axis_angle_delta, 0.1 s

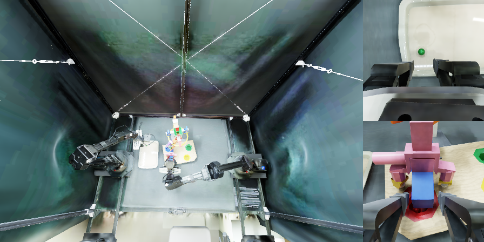R 30 73 55, 88 -3 -48, -4 -100 0, 37. L 150 303 62, -2 -26 -96, -100 1 2, 28. Camera -218 19 1240, 44 -2 -90, 1 -100 2

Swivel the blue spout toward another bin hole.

right position: 0.4 0.0 0.3; rotation: 0.64 0.02 -0.77 1.0; gripper: 3.7
left position: 0.0 0.0 0.0; rotation: -0.17 -0.47 -0.87 0.1; gripper: 3.0
